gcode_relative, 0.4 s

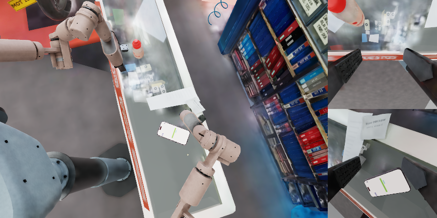R 573 -102 62, 15 34 -93, 11 -94 -32, 81. L 461 299 123, 6 -6 -100, -29 -96 4, 82. Camera 373 -194 993, 14 21 -97, 83 -55 0

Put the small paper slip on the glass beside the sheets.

T1 G91 G1 X36.8 Y3.6 Z0.1 A-0.9 B-19.5 C28.3 S82.0
T2 G91 G1 X-16.6 Y69.6 Z-4.9 A2.5 B2.8 C7.0 S81.6
